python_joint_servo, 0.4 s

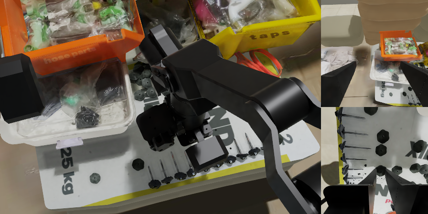R joints 12 109 60 -44 0 -83, 294 -108 31, -5 -2 -100, 99 10 -5, 13. L joints -1 69 73 -44 0 1, 349 165 328, 75 -1 -66, -3 -100 -2, 86. Camera 104 5 739, 33 -11 -94, -31 -95 0
right.servo_j([0.212, 1.905, 1.050, -0.770, 0.006, -1.457])
right.gripper.move(0.013)
left.servo_j([-0.011, 1.213, 1.268, -0.775, 0.004, 0.023])
left.gripper.move(0.086)

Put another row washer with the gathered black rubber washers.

right.servo_j([-0.161, 1.854, 0.970, -0.734, 0.024, -1.830])
right.gripper.move(0.006)
